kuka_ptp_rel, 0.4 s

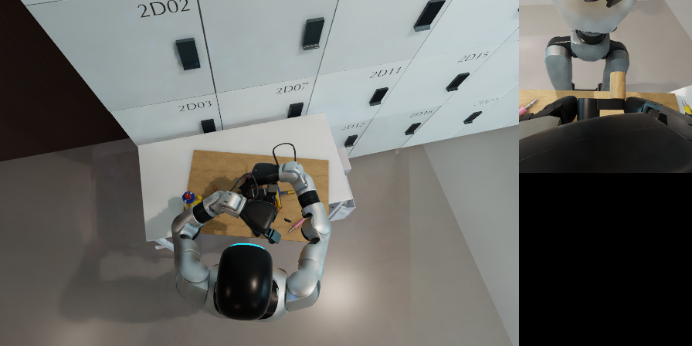R joints -70 -27 48 47 20 -45 59, 276 5 209, -68 17 -71, 4 98 20, 47, tips -29 53 137, -29 108 128, -55 42 57. L joints -54 30 -36 -13 -5 -36 -47, 148 -35 251, -45 -15 -88, -45 -81 37, 31, tips 27 62 128, 32 103 127, 56 43 50. Camera -14 -21 1181, 36 2 -93, 8 -100 1

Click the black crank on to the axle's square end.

R: PTP_REL {A1 -0.18, A2 0.02, A3 -0.01, A4 0.06, A5 -0.06, A6 0.00, A7 -0.05}
R: GRIP(0.0)
L: PTP_REL {A1 -8.54, A2 -5.28, A3 -6.03, A4 3.03, A5 3.30, A6 -4.04, A7 -5.61}
L: GRIP(37.5)
